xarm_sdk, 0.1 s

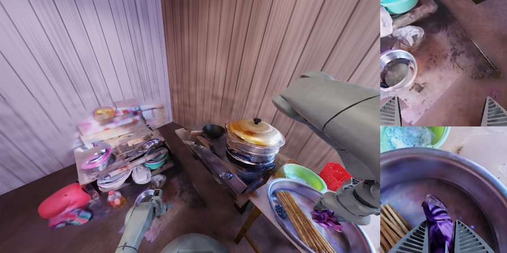R 270 -582 81, 20 -24 -95, -76 -65 0, 36. L 425 225 -185, 48 0 -88, 0 -100 0, 119. Base. Camera 48 26 674, 87 0 -50, 0 -100 -1
right.set_servo_cartesian([270.4, -582.3, 81.1, -179.9, -18.1, -49.7])
right.set_gripper_position(253)
left.set_servo_cartesian([424.6, 224.8, -185.3, -179.9, -28.8, -0.3])
left.set_gripper_position(844)
base.move(0.0, 0.0, 0.0)

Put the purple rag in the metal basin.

right.set_servo_cartesian([269.3, -580.9, 77.8, -179.8, -17.9, -50.0])
right.set_gripper_position(114)
left.set_servo_cartesian([424.7, 224.8, -185.1, -179.9, -28.8, -0.3])
left.set_gripper_position(849)
base.move(-0.2, 0.0, 0.0)
